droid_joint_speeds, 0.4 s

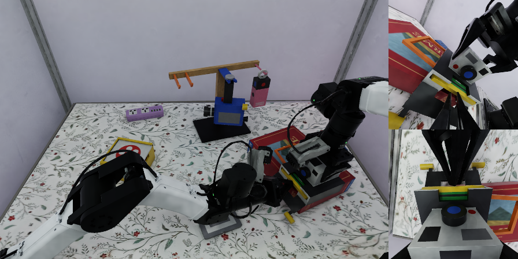R joints 13 94 76 -72 -9 -100, 276 -312 125, -3 14 -99, 92 39 3, 70. L joints -69 145 98 39 -1 -42, 251 -241 93, 38 -91 -15, -66 -38 65, 10. Camera -166 0 647, 76 2 -65, 1 -100 -1

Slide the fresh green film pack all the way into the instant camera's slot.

[0.00, 0.00, 0.00, 0.00, 0.00, 0.00, 0.40, 0.00, 0.05, 0.10, -0.05, 0.00, 0.00, 0.88]
